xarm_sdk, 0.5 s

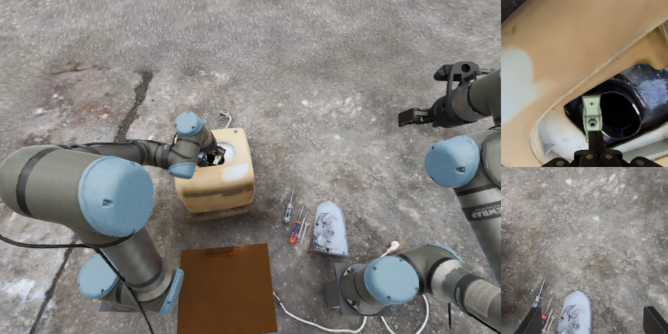R 367 -455 706, 46 -2 -89, -1 -100 1, 88. L 489 141 360, 28 -12 -95, 37 93 -1, 0. Camera -109 -5 1257, 51 0 -86, 2 -100 1
right.set_servo_cartesian([367.3, -454.7, 706.0, 179.1, -27.3, -0.1])
right.set_gripper_position(850)
left.set_servo_cartesian([489.4, 140.5, 359.6, -179.6, 17.8, 158.2])
left.set_gripper_position(0)

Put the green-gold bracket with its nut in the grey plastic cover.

left.set_servo_cartesian([492.2, 139.3, 348.2, -179.6, 18.0, 159.7])
left.set_gripper_position(318)
